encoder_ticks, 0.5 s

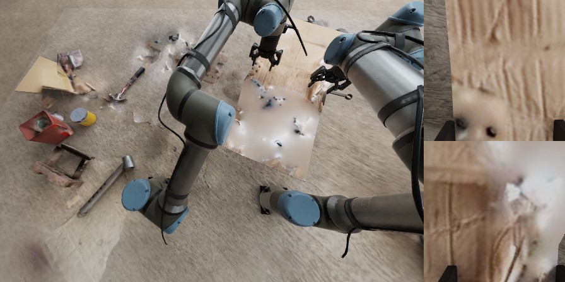R joints -96 -102 -96 -72 96 12, 546 -474 207, 3 8 -100, -31 -95 -9, 88. L joints -117 -146 -25 -101 86 -1, 672 -205 207, -4 -7 -100, -43 -90 8, 88. Camera 70 -1 764, 30 5 -95, 8 -100 -3
959,890,952,1229,3139,2187,88,717,387,1768,899,3028,2034,88

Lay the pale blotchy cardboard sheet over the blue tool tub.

950,891,948,1232,3141,2176,88,723,396,1753,907,3025,2042,88
